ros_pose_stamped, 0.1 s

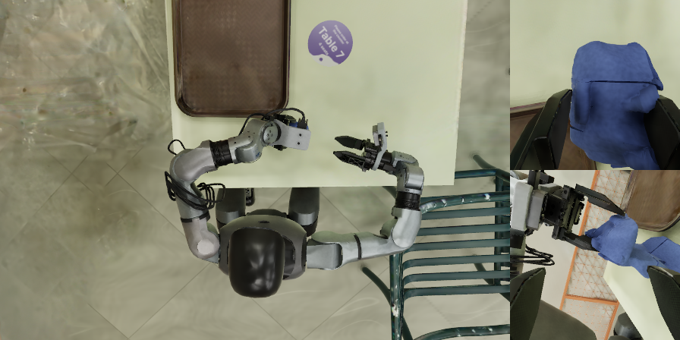R 219 -180 170, 26 96 -8, 27 -15 -95, 73. L 247 -61 135, -13 -47 -87, -98 18 5, 50. Camera 439 -4 1361, -23 3 -97, 2 -100 -3
right_pose: {position: {x: 0.2188, y: -0.1797, z: 0.1697}, orientation: {x: -0.736, y: -0.017, z: -0.188, w: 0.650}}
right_gripper: {position: 0.0733}
left_pose: {position: {x: 0.2467, y: -0.0612, z: 0.1346}, orientation: {x: 0.625, y: -0.739, z: 0.143, w: 0.209}}
left_gripper: {position: 0.0504}

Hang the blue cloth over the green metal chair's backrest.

right_pose: {position: {x: 0.2200, y: -0.1729, z: 0.1692}, orientation: {x: -0.732, y: -0.014, z: -0.187, w: 0.655}}
right_gripper: {position: 0.0724}
left_pose: {position: {x: 0.2467, y: -0.0612, z: 0.1479}, orientation: {x: 0.606, y: -0.753, z: 0.154, w: 0.208}}
left_gripper: {position: 0.0110}
